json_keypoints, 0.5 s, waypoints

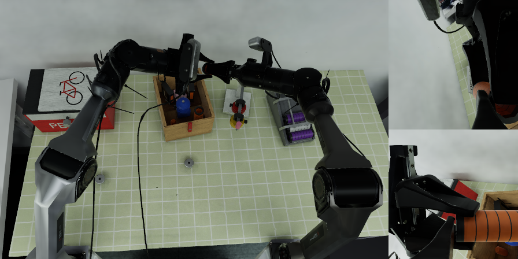R 457 -121 278, 47 81 -36, 43 -56 -71, 87. L 448 -88 295, 18 -86 -48, -78 17 -60, 30. Camera -1 -7 909, 41 -6 -91, -5 -100 4
{"right": {"points": [400.7, -218.1, 321.4, 434.0, -91.1, 316.3, 479.7, -151.5, 240.3]}, "left": {"points": [425.9, 15.7, 352.4, 428.3, -83.5, 280.5, 467.1, -91.8, 310.3]}}

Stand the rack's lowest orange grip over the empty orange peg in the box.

{"right": {"points": [400.6, -218.1, 321.4, 431.4, -87.6, 320.7, 482.2, -155.1, 235.6]}, "left": {"points": [425.2, 15.5, 353.3, 431.0, -84.4, 283.9, 463.1, -91.3, 309.0]}}
